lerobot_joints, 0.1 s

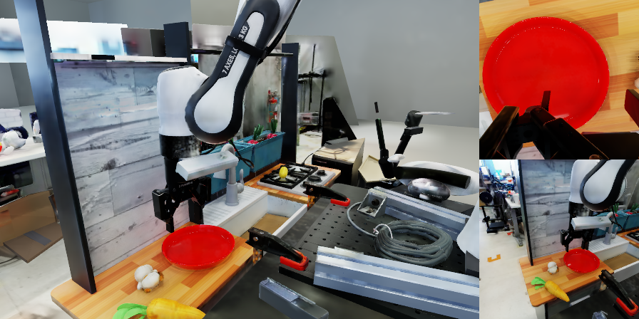R joints -12 45 19 -115 -33 156 39, 568 98 97, 0 1 -100, 12 99 1, 75. Camera 107 522 440, 56 -78 -29, -81 -58 0
{"j1.pos": -12.0, "j2.pos": 45.3, "j3.pos": 18.7, "j4.pos": -114.7, "j5.pos": -32.9, "j6.pos": 155.8, "j7.pos": 38.9, "grip.pos": 86}

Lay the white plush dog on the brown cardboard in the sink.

{"j1.pos": -7.5, "j2.pos": 45.0, "j3.pos": 17.8, "j4.pos": -114.0, "j5.pos": -31.7, "j6.pos": 154.6, "j7.pos": 45.5, "grip.pos": 85}
